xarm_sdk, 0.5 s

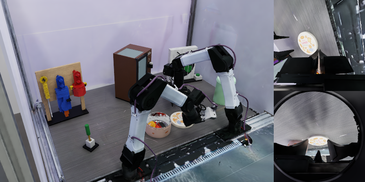R 288 -161 55, -12 5 -99, -38 -93 0, 78. L 108 -95 57, 18 -57 -80, -82 36 -44, 0. Camera -624 606 853, 75 -40 -52, -47 -88 0
right.set_servo_cartesian([288.3, -161.5, 54.6, -179.8, 7.2, -22.1])
right.set_gripper_position(755)
left.set_servo_cartesian([107.8, -95.2, 57.1, -151.0, -23.5, -126.4])
left.set_gripper_position(0)

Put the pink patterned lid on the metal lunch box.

right.set_servo_cartesian([288.7, -161.0, 53.4, -180.1, 6.7, -22.3])
right.set_gripper_position(762)
left.set_servo_cartesian([110.9, -96.8, 58.2, -150.4, -23.4, -126.5])
